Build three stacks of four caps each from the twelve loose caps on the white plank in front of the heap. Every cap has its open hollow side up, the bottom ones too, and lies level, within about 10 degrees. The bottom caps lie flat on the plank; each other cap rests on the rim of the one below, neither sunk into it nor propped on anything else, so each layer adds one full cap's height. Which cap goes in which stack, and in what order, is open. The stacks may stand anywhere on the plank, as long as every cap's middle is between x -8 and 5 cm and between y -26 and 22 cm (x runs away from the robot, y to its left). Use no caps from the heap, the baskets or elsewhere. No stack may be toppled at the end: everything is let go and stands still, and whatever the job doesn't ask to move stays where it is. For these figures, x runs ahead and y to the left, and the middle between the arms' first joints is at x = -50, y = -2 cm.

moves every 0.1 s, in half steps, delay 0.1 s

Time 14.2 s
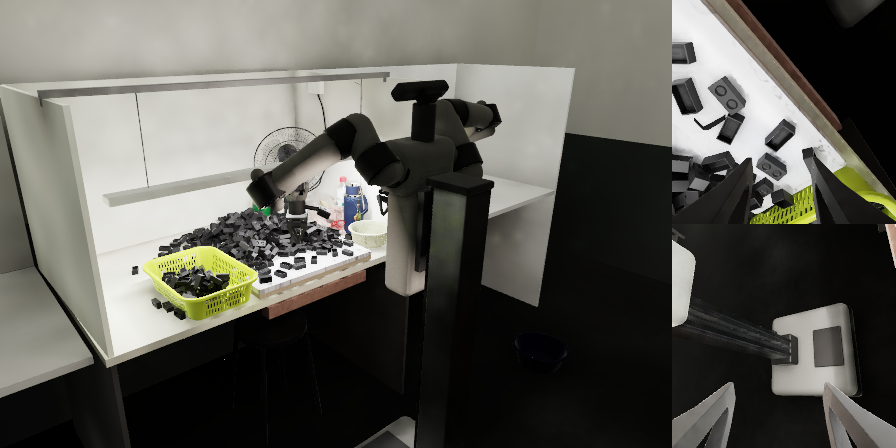C520 R546642661473563427447553566057e619559651 L469658635500600500503500400037e459588546

R497496497 L501516527500484500500
R497496497 L500508526503486500500
R495496496 L502512523503486500500
R495496496 L498516524500482500500
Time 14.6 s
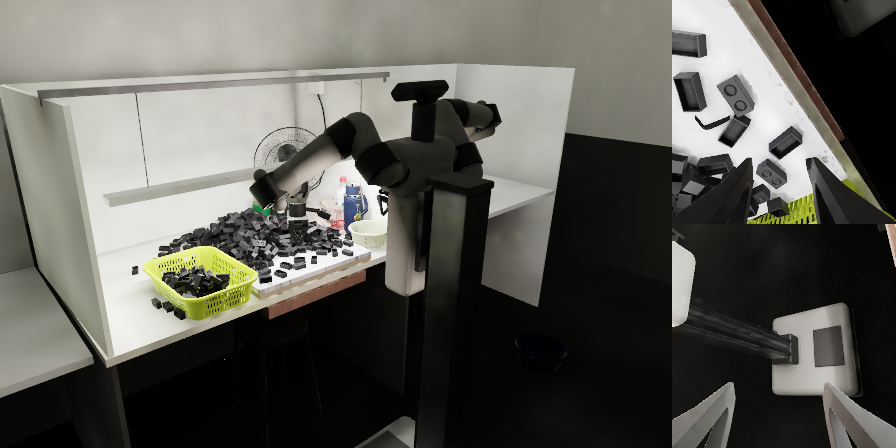C520 R546642661473563427447553566057e619559651 L470661639500600500514500401037e460589551

R495498496 L498522527500482500500e507510532
R497498497 L502520525500482500500e509506533
R497496497 L503514518502486501500
R495496496 L502512523503486500500
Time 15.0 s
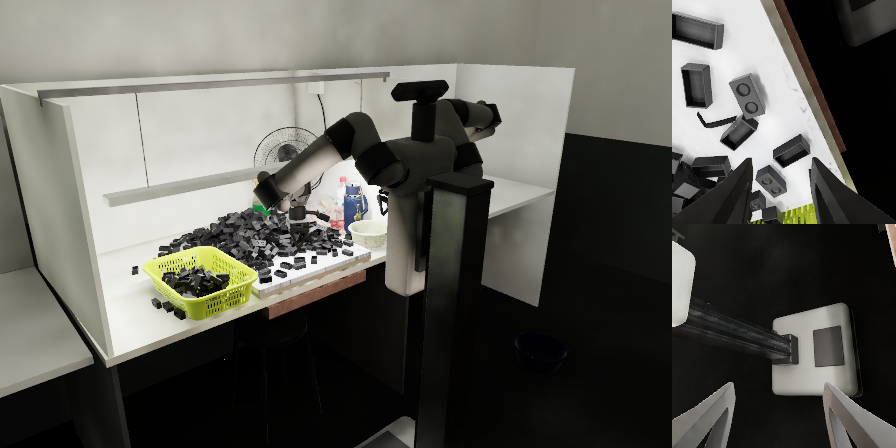C520 R546642661473563427447553566057e619559651 L469665643500600499526499404037e461592556

R495496496 L501518521500484500500
R497496497 L499522523500482500500
R497498497 L501522524502482501500
R495498496 L502518520503486500500
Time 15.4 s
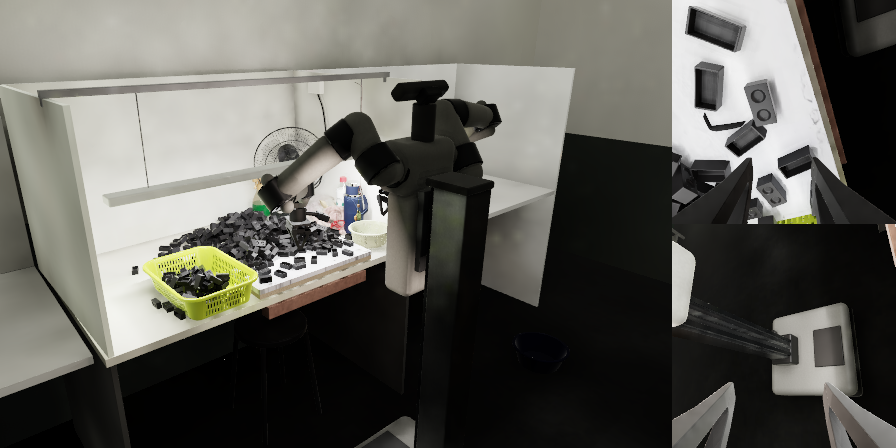C520 R546642661473563427447553566057e619559651 L469669647500600499537499407037e463595561

R495496496 L500516516503488500500
R497496497 L496516515502486501500e507504519
R497496497 L494518513502486501500e509504520
R495496496 L501516511500488500500
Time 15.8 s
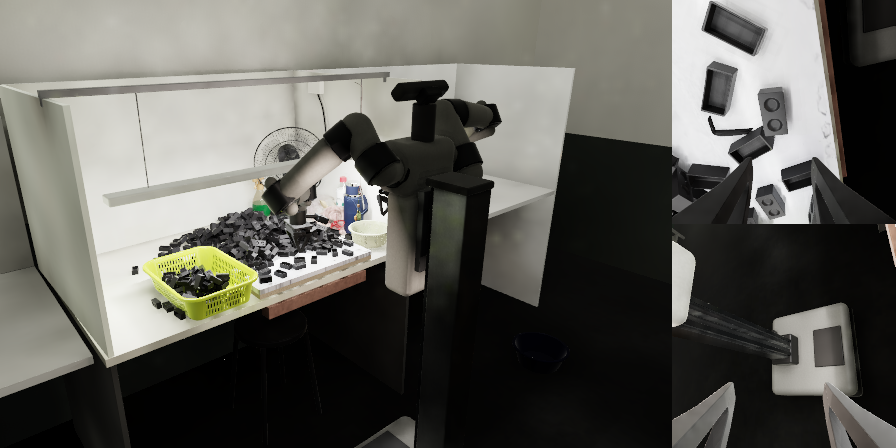C520 R546642661473563427447553566057e619559651 L468672650500600500546500411037e465597564

R495496496 L505516509500490500500
R495498496 L504514508500492500500
R497498497 L501516506500492500500
R497496497 L498514506500492500500
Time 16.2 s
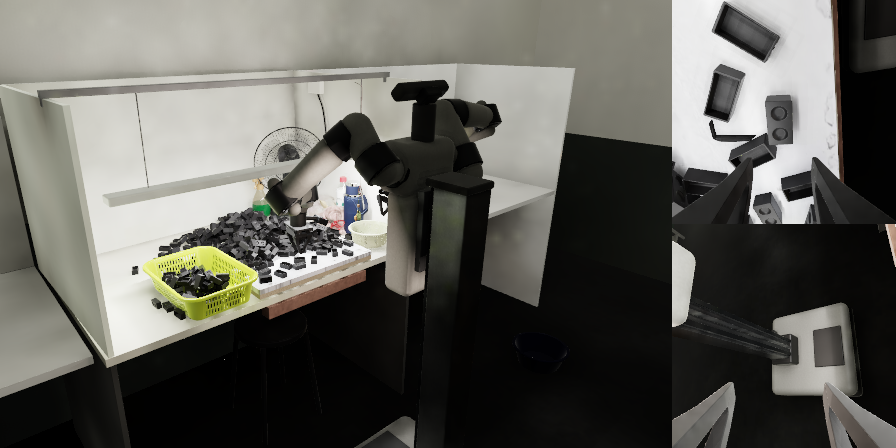C520 R546642661473563427447553566057e619559651 L469674651500600499552499414037e467599567

R495496496 L499512504
R495496496 L499510504
R497498497 L496510505
R497498497 L495510503
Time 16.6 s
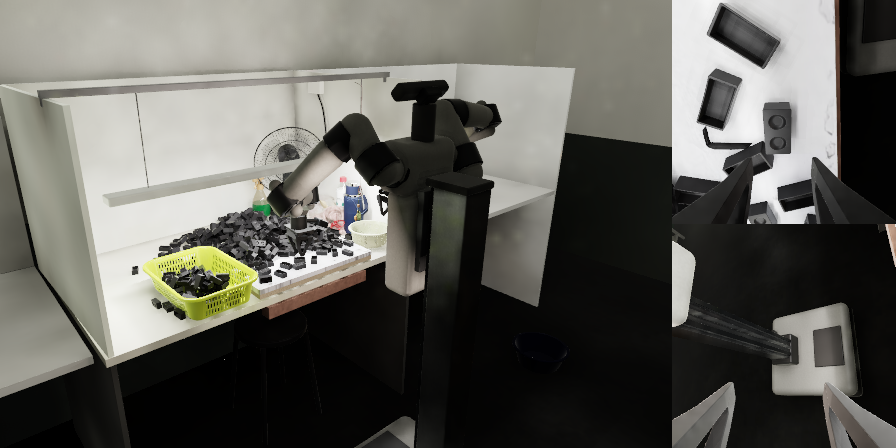C520 R546642661473563427447553566057e619559651 L469677651501600499553498415037e468600568

R495496496 L496508505
R495496496 L496508505
R495496496 L496508505
R497496497 L496508505
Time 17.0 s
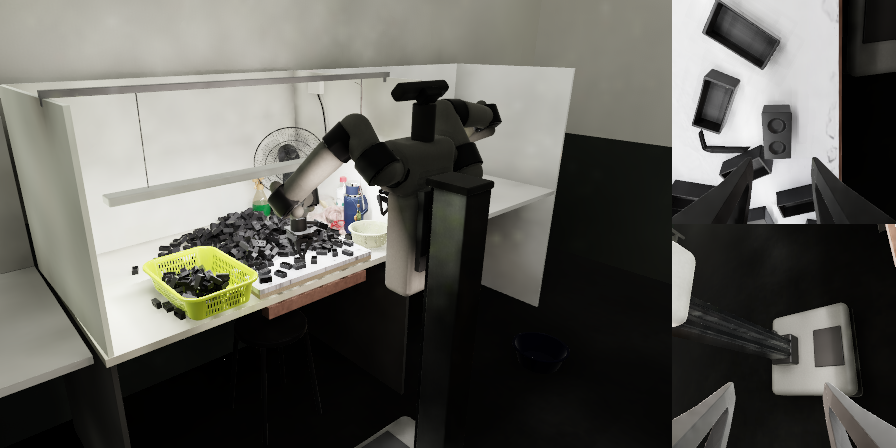C520 R546642661473563427447553566057e619559651 L469679651501600498554498416037e468601568

R497496497 L496508505
R497498497 L498508506
R495498496 L498510506
R495496496 L498508506
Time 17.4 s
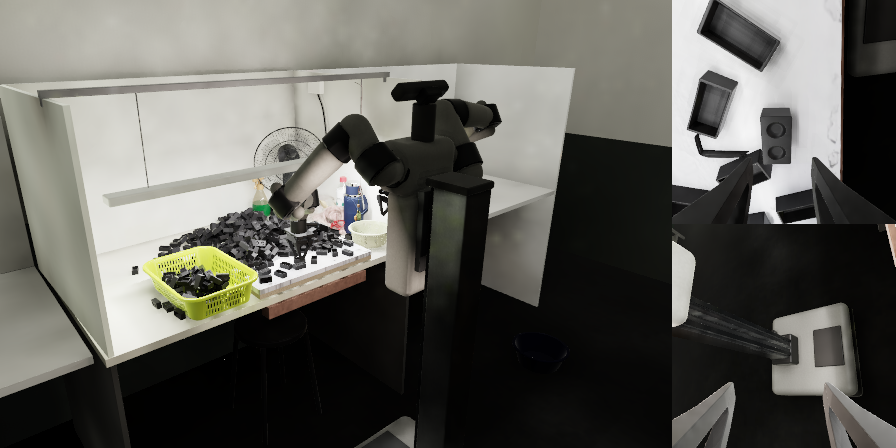C520 R546642661473563427447553566057e619559651 L469680651501600498554498416037e469602568

R495496496 L496504505
R497496497 L495500506
R497496497 L495498506
R495496496 L496498505
R495498496 L496500505
R497498497 L496498505
R497496497 L496498505
R495496496 L496498505
R495496496 L496498505
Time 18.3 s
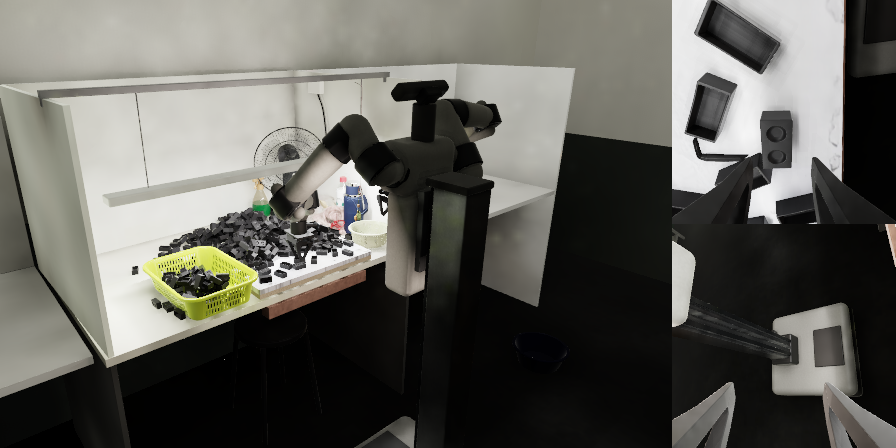C520 R546642661473563427447553566057e619559651 L469681651501600498554498416037e469602569

R497498497 L496500505
L496500505
hold
hold
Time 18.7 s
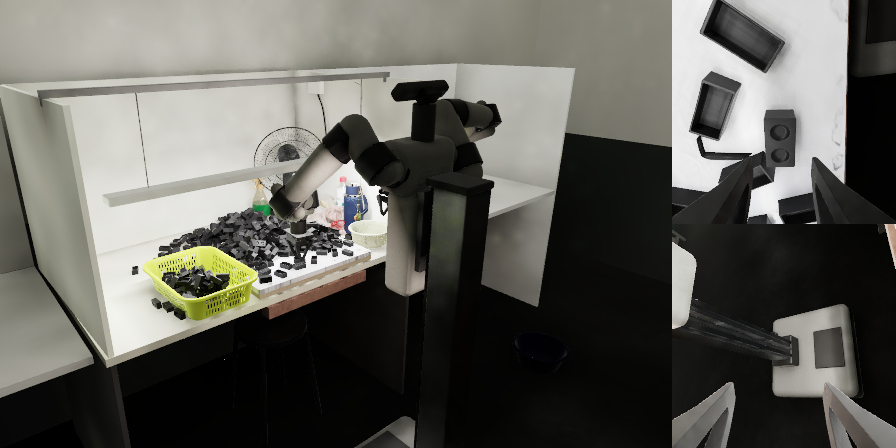C520 R546642660472562427447554566057e619559651 L469681651500600499554499416037e469602569

hold
L500506503
L502512504502498501500
L503514503
L504514501
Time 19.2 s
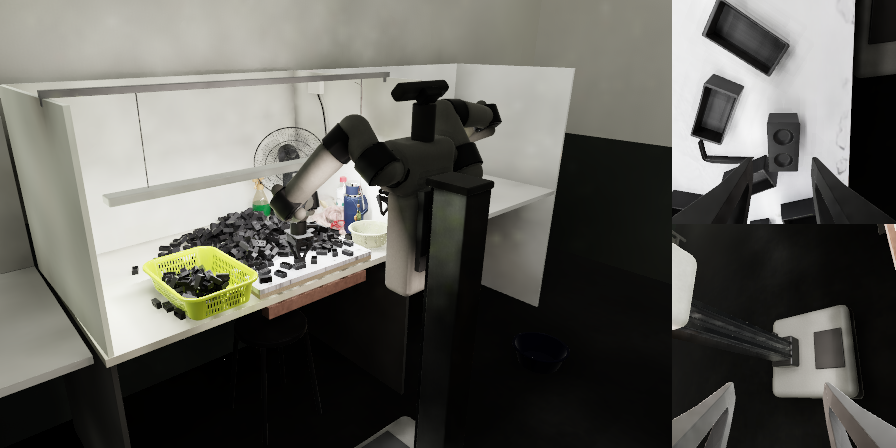C520 R546641660472562427447554566057e619559651 L469682652500600500554500416037e469603569

L500512500
L500508500
L499506502
L500508503
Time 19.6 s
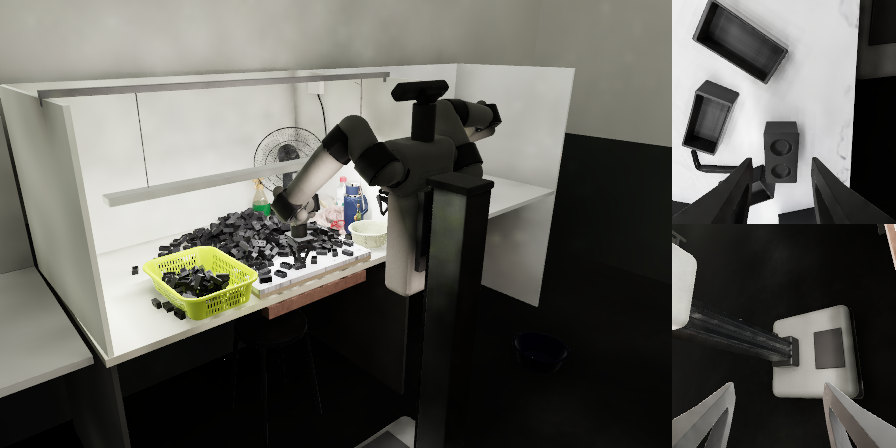C520 R546641660472562427447554566057e619559651 L469684652500600500555500416037e470604569

L500510500
L503510500
L500508500
L500508503
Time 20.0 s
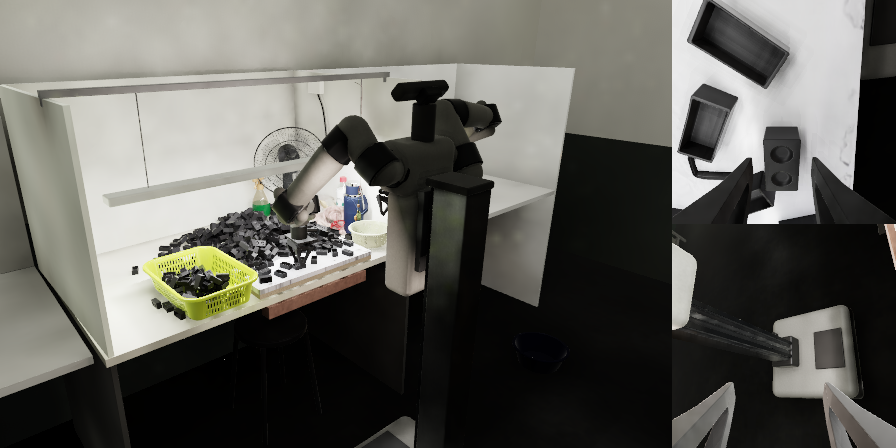C520 R546641660472562427447554566057e619559651 L469686652500600500555500416037e471605570

L499510502
L500510500
L501510498
L500508500
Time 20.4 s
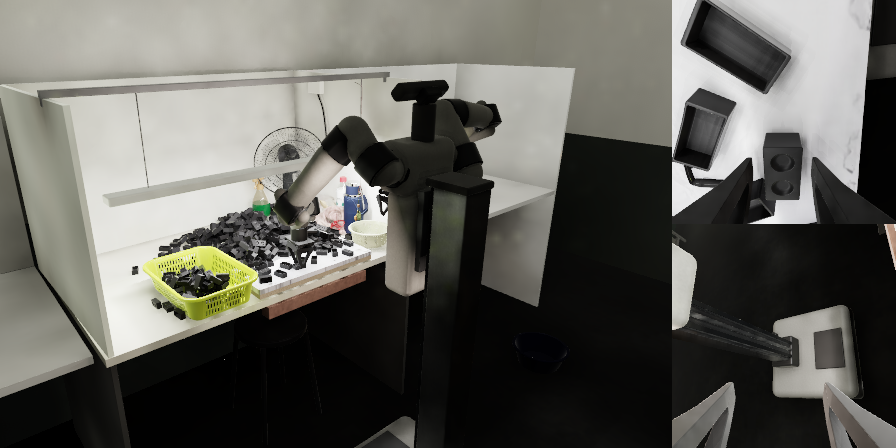C520 R546641660472562427447554566057e619559651 L469688652500600500555500416037e471606570

L502506501
hold
hold
hold
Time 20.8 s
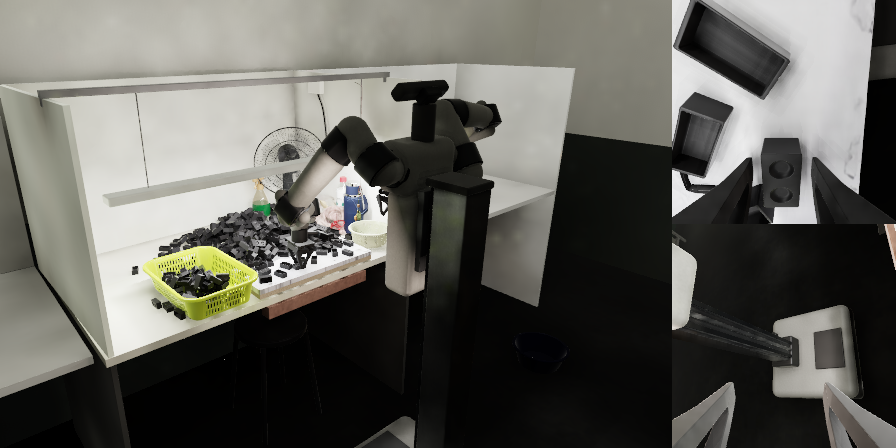C520 R546641660472562427447554566057e619559651 L469689652500600500555500416037e472606570

hold
R490496497494504501500 L497500500500498500495
R479490491487508500500 L499500502500498500495
R473488488484510500500 L500500500500500500490
R474488491486510501500 L500500500500500500490
R485492496492506501500 L501500498500500500490
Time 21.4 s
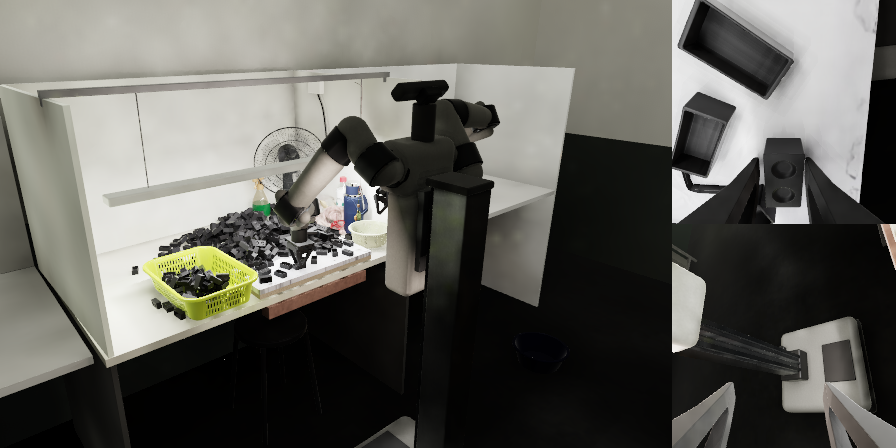C520 R542639658468556424450559564057e618560651 L469689652500600500555500417026e472606570

R496498499 L500500497500500500490
R499502502 L498500499500500500490
L500500500500500500490
L500500500500500500495
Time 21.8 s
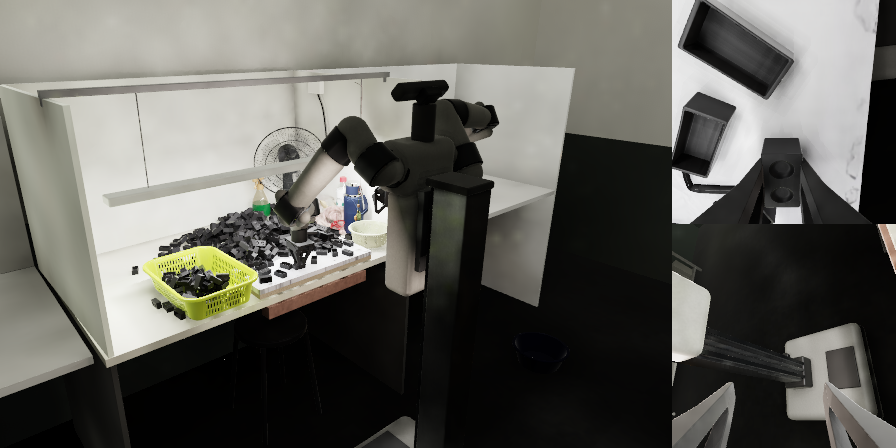C520 R540638658466554423451560563057e618560652 L469689652500600500555500417021e472606570

R487500503496504499500 L498500499500500500495
R475500505490508499500 L498498496500500500495
R471502504487508500500 L497498495500500500505
R472504503488508498500 L497496497
